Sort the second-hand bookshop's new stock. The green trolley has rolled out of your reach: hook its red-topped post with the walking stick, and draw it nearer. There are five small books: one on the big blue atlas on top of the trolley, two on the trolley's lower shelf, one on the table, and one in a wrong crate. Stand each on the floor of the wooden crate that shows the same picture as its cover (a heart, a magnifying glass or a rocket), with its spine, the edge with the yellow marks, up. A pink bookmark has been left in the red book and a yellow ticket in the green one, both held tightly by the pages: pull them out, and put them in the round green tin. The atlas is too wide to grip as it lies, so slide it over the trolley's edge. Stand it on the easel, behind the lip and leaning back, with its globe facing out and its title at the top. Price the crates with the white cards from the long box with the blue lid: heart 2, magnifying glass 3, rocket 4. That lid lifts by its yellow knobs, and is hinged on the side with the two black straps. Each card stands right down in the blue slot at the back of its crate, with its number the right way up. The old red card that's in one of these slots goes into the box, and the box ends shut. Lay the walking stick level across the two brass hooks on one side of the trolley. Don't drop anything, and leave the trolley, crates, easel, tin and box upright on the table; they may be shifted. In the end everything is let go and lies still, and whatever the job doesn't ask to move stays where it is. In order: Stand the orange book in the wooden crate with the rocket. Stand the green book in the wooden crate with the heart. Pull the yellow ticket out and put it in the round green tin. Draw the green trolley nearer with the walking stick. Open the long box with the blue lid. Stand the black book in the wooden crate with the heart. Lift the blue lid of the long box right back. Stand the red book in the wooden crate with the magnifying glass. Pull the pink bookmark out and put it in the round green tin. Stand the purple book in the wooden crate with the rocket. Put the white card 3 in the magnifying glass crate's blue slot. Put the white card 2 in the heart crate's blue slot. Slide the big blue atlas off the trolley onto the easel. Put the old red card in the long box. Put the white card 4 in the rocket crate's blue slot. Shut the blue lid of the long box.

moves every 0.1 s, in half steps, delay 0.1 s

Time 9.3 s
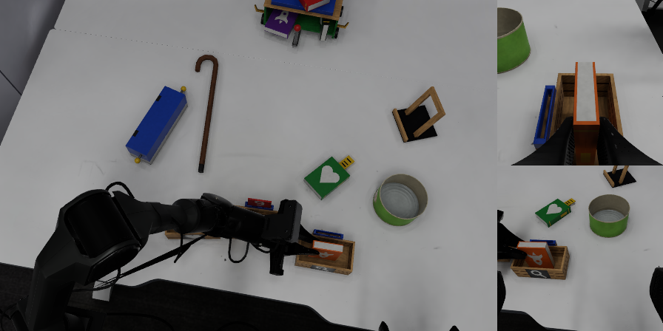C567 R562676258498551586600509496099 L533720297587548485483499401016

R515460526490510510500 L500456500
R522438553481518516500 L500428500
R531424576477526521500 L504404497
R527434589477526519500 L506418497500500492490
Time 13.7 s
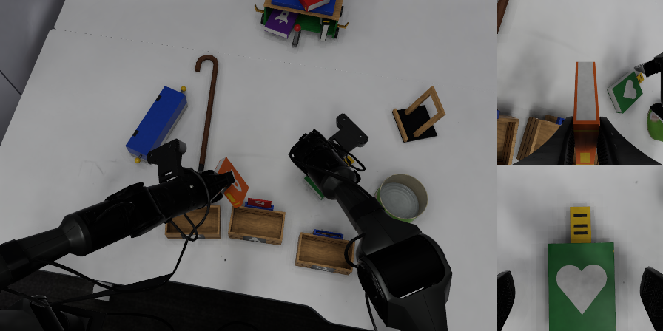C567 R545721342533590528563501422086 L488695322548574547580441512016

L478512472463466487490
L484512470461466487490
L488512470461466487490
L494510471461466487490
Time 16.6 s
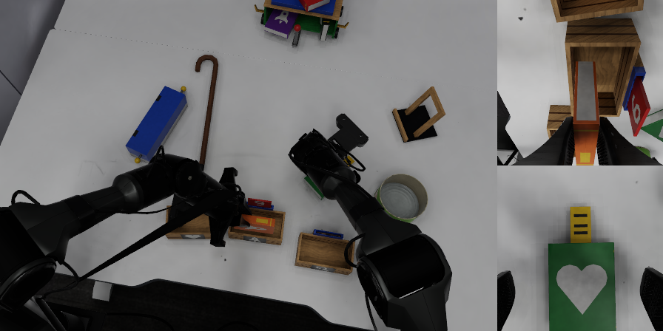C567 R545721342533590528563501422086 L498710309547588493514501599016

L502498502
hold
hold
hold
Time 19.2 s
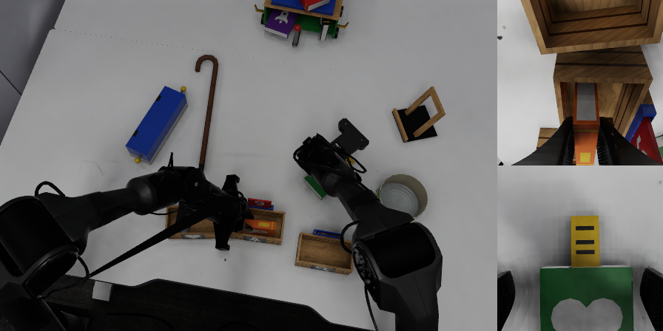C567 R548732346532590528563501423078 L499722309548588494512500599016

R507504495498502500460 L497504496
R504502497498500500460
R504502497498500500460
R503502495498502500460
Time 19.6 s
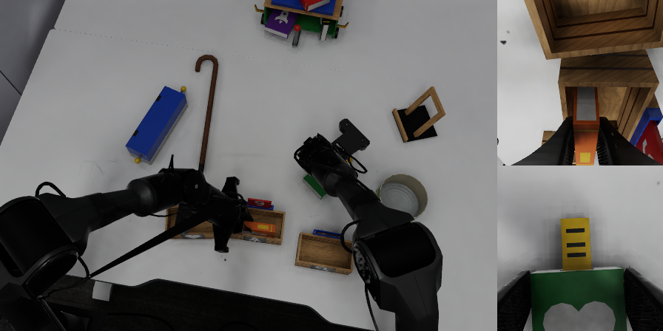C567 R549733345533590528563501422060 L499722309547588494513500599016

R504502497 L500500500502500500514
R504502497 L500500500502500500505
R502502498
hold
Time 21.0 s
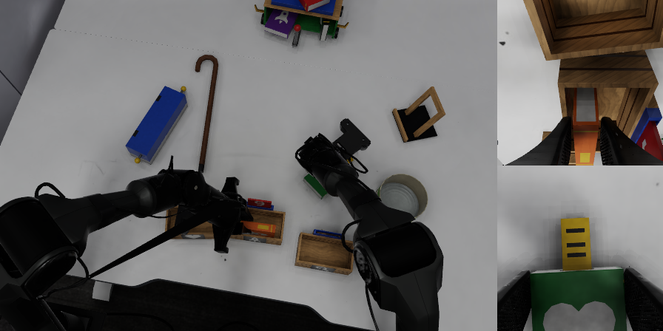C567 R549733346532591527563501422060 L499721309548588495512499599020

L500444500
L502458502504502499500
L505474503506502499500
L513480506519506492500
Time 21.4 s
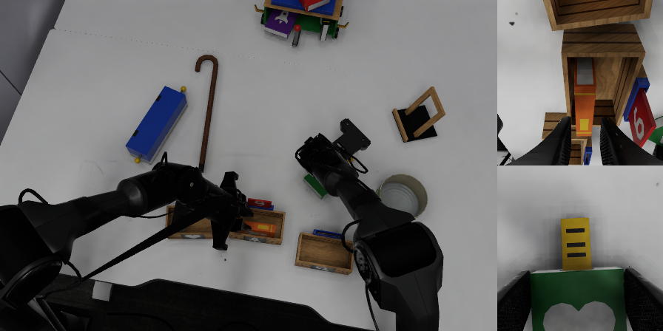C567 R549733346532591527563501422060 L499714309548587496513498599020

L520480510530510488500
L525478514542514486504
L527480515546514485500
L529480515546512485505
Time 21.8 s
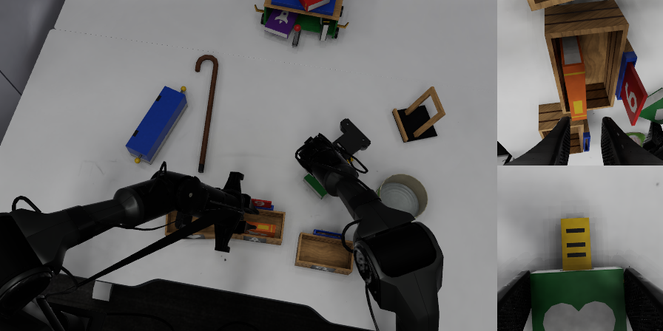C567 R549733346532591527563501422060 L502711309553584506518482597023

L529482515546512487500
L527482515547510491500
L526482518550510493500
L525482516550510495500
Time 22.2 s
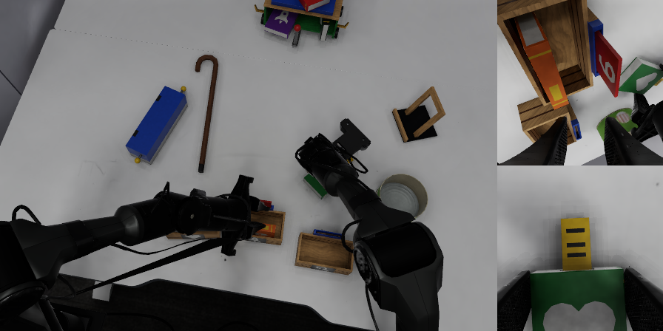C567 R549733346532591527563501422060 L507709310560577522522458588027

L523482516552512496500
R502488500 L521482514551508499506
R502474500 L521484512551508501506
R502450498 L516488511552508506505
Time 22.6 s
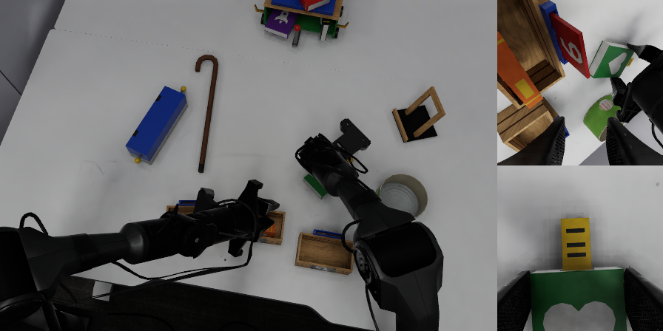C567 R549733345532591527563501422060 L511706312564567538526435572031

R502426498 L514492512551504509500
R494424501505502503490 L508494509551504511500
R487430505508508509490 L505494507551502511500
R473436499510518519490 L501490506551502513500
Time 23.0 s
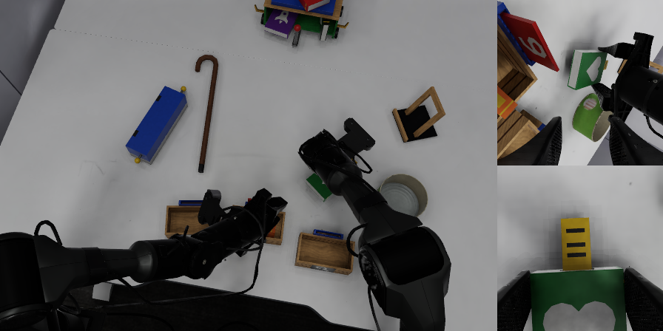C567 R550727342532592522560498420060 L514703312564556553530419550034

R464436491511528524490 L501488504550500515500
R458432483512534530490 L494486501550500515506
R454430480510538533490 L492484500550498517506
R451430477508538533490 L487482498550498517505
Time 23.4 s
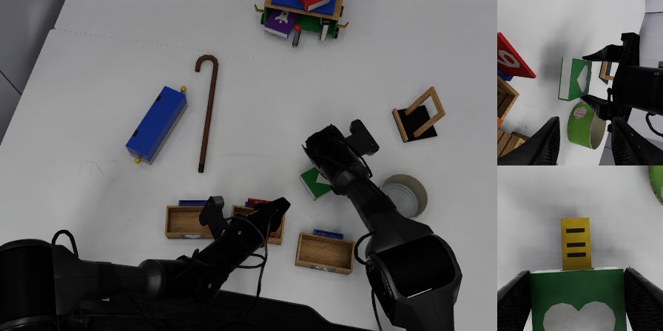C567 R545721338524595519546506412060 L515700312561545566536411527038

R450434473506536533490 L485478497550496519500
R448432471504534534490 L479474496548496519500
R447434469504532532490 L478472494546494520500
R461448479502522524490 L483482497533496514500
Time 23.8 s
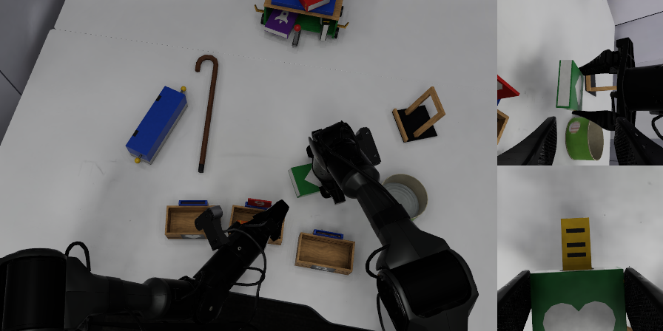C567 R539713333510598516524513404060 L513696310557531576544410504042

R464452482502518520490 L486488499527496511500
R466454484501516518490 L488492500520498508500
R469454486503516518490 L490494500518498509500
R471454487505514515490 L492496500516498507500
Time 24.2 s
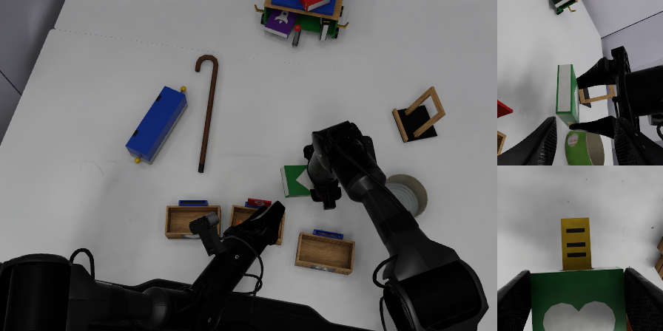C567 R534708329501599512510512401060 L510693310555523580548412493042

R477462494506508511490 L494498499511498506500
R481466495506506509490 L496502501507498505500
R483468495506504509490 L496504501505500505500
R483468495504506509490 L498504502505500505500
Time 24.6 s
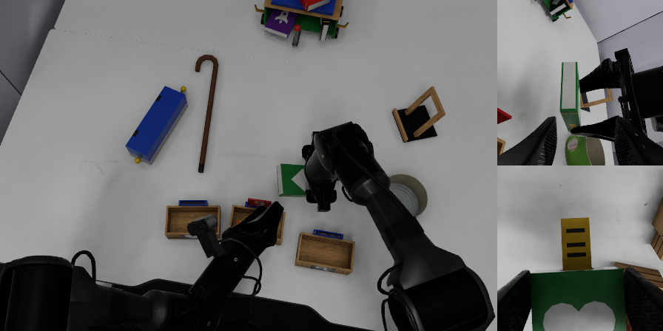C567 R531706327496599512503512401060 L510692310554521582549413490042

R481466495504506509490 L498504502505500505500
R483466495504506509490 L498504502
R484466499505504507490
R488470502507502505490
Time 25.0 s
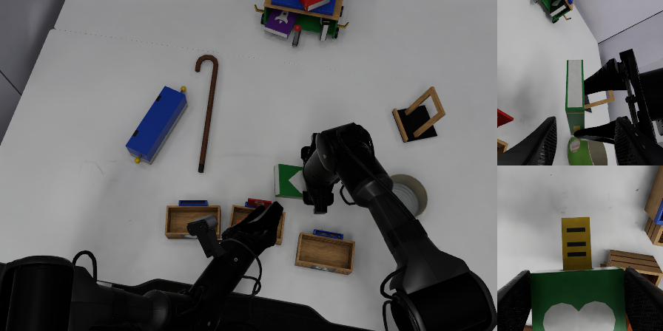C567 R529704325492599511499511401060 L510692310553520582550414489042

R491474504507500503490
R493476505509498502490
R493476505509498502490
R493476505508498500490
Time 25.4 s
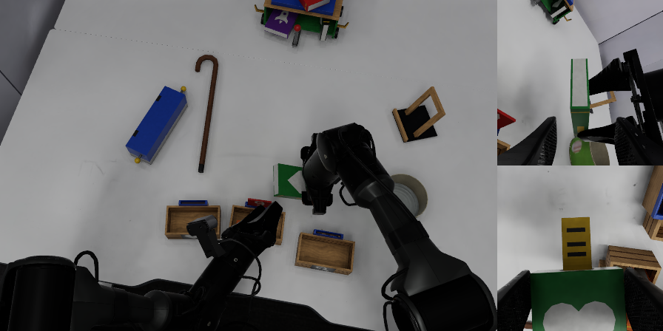C567 R529703325491599511497510401060 L509692310553520582551415488042

R491476508508498500490
R493480507506498501490
R496484509
R500490508
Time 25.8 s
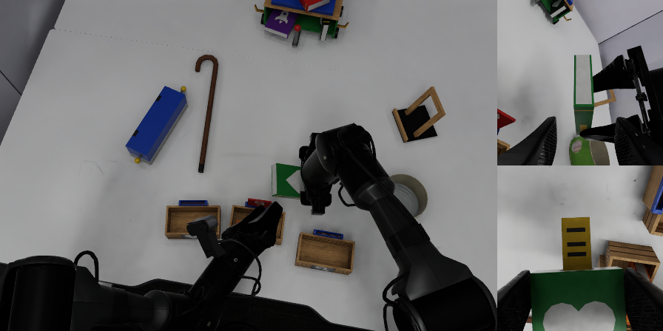C567 R528701325490599512498512401060 L509692310553520582551415488042

R501494504
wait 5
L505502505
L510502510500496500500
L520504521
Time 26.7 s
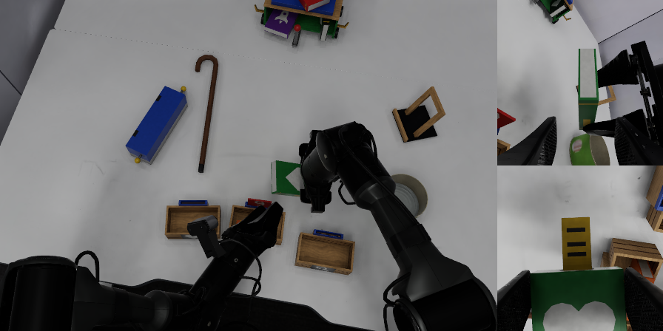C567 R528700325490599513498513401060 L510693310553520582552415488042

L530500531
L534502538
L538504540
L535504534
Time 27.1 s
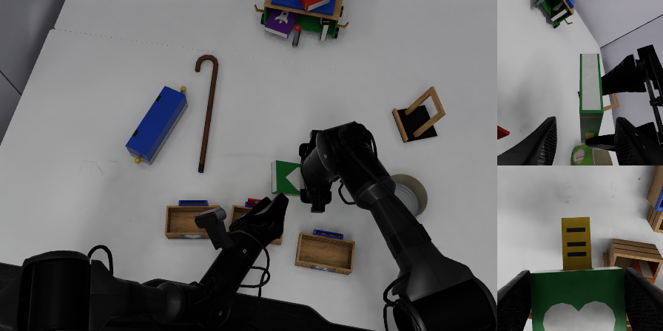C567 R528700325490599513498513401060 L513694315551520584552416488042

L530502527
L521500516
L516498507
L513496502
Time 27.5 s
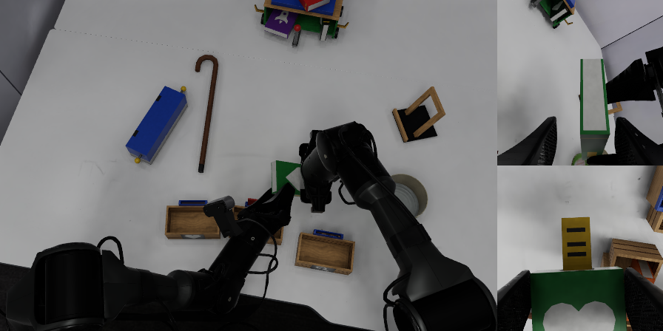C567 R528700325490599513498513401060 L515696320551520584553416488042

L512496498
L510494498
L508496499
L504498499500500498460
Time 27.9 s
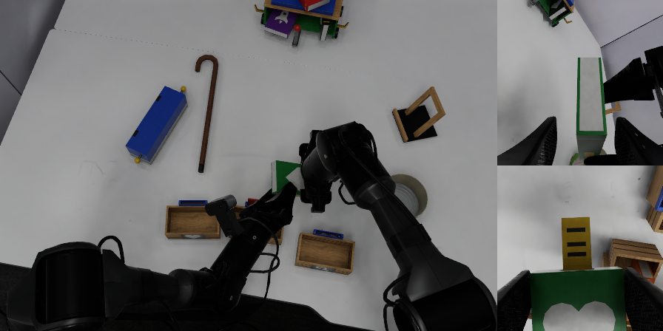C567 R528700325490599513498513401060 L516695320551520583552415489042

L502498500500500498460
L502498500500500498474
L500502500500498500483
L500502500500498500483
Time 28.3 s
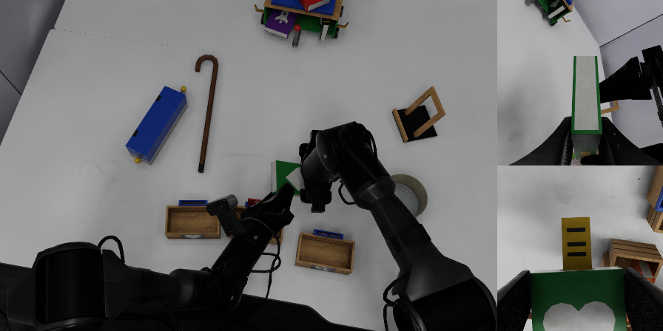C567 R528700325490599513498513401060 L517695320552520583552415488018

L500500500500500500483
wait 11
R500502500500500500514
R502504500500500500505
R511512502502500500511
R519518505502498498505
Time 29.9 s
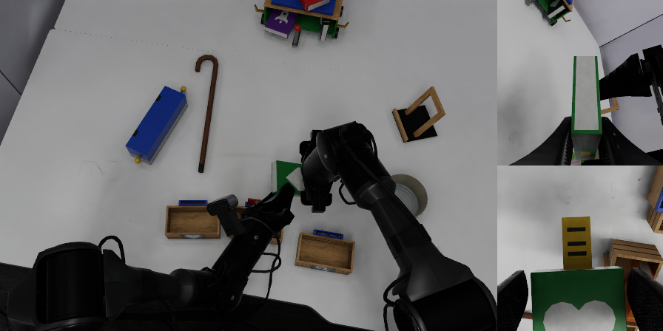C567 R528700325490599513498513401068 L517695320552520583551415489018

R523524502
R525524503
R521520502
R519518503501498496500
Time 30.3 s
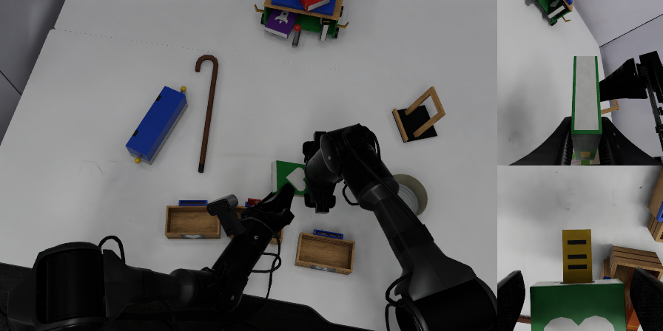C567 R530702326490599514499514401072 L517695320552520583551415489018

R517520503
R521522502
R523522502501498496500
R521520502
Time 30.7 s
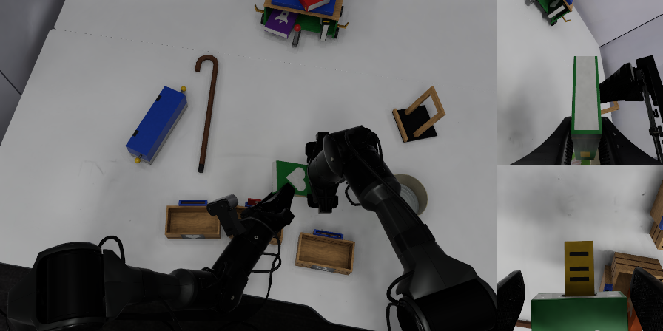C567 R531704326491599515499515401072 L517695320552520583552415489018

R514516501
R510512500
R510510500
R510510498
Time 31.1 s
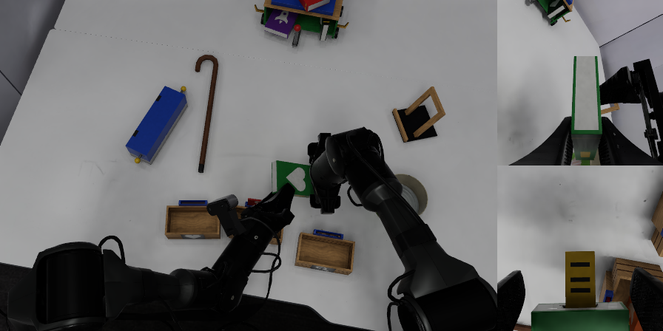C567 R532704326491598515500515401072 L517695320552520583552415488018

R510510498500498498460
R508508499500498498460
R504506501500500498460
R504504501500500498460
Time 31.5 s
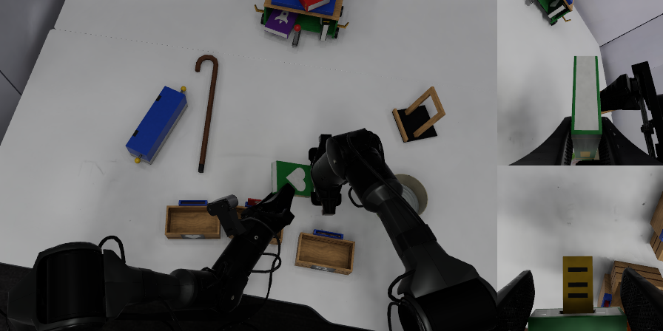C567 R533705326492599515500515401058 L517695320552520583552415488018

R504504501500500498460
R504504501
R504504501
R504502501
R504502501
R504502501
R504502501
R502502502
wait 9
R502500500500500500514
R502500500500500500505
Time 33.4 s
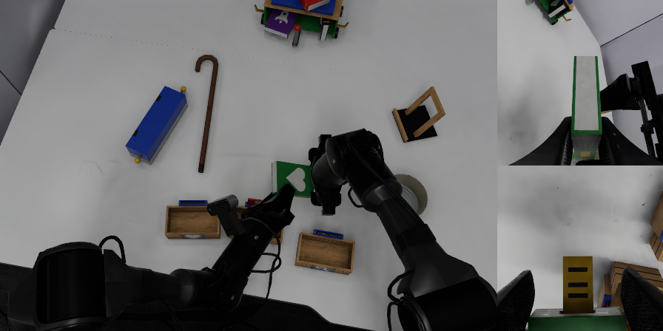C567 R533705326492599515500515401059 L517695320552520583552415489018

R506500501500500500509
R495500497
R489498496499502506500
R487498494499502506500
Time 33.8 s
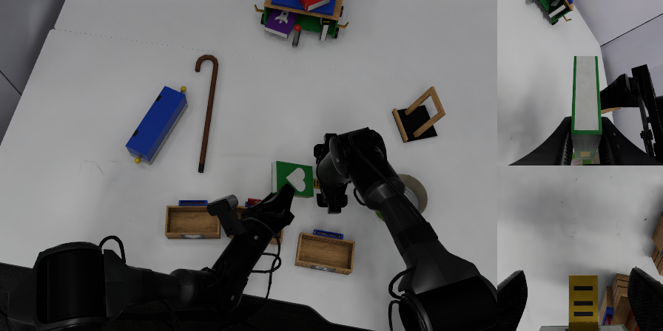C567 R536706327495599515501515401069 L517696320552521583552415489018

R484498493499502506500
R482498493499500506500
R482498493499500506500
R482496491499500506500
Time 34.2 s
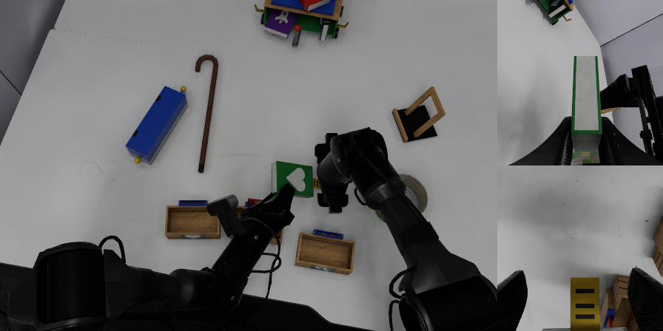C567 R537706327495599515501515401069 L517696320552521583552415489018

R484496493499500506500
R487496494
R489494496
R494494499
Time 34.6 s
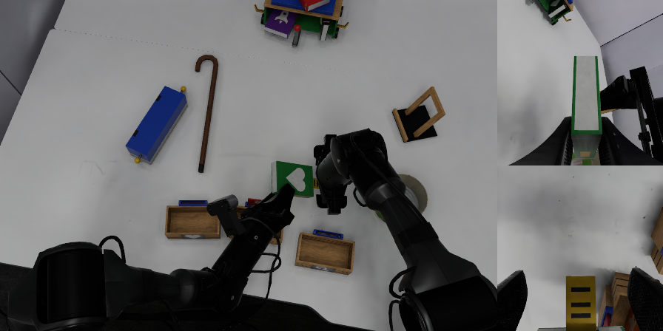C567 R536707326494599514500514401069 L517695320552520583552415489018

R496496499
R498498500
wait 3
R496500499500500502500
R494502499501500504500
R490504500499498506500
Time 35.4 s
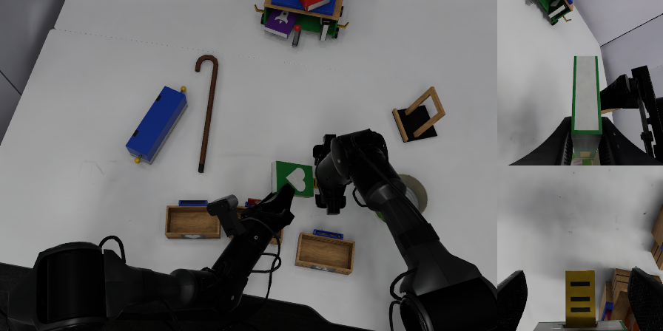C567 R535706326492599515500515401069 L517695320552520583552415489018

R490504500500498508500
R494504499499498506500
R498504500
hold
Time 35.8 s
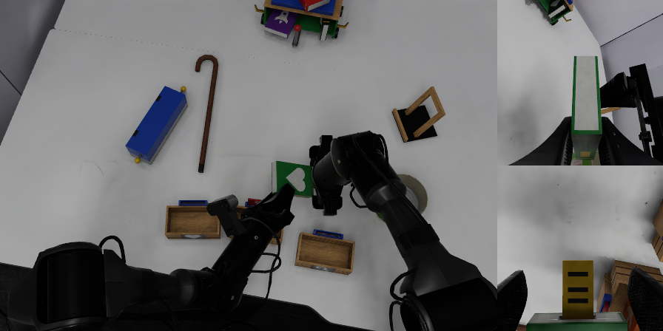C567 R533706326488598515501515401069 L517695320552520583552415489018

hold
R502502502500502500460
R502502502500502500460
R502502500500502500460
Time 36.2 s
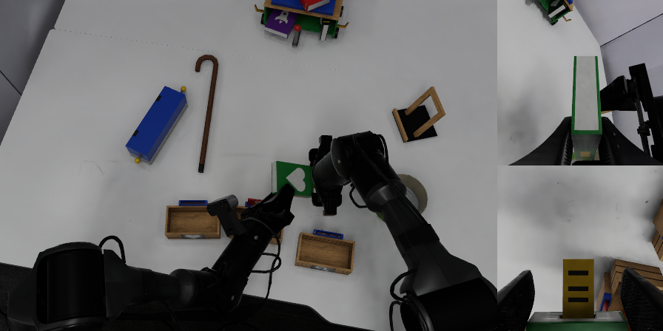C567 R533706326488598515501515401058 L517695320552520583552415489018

R502502500500502500460
R502502502500502500460
hold
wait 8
R502500500500500500514
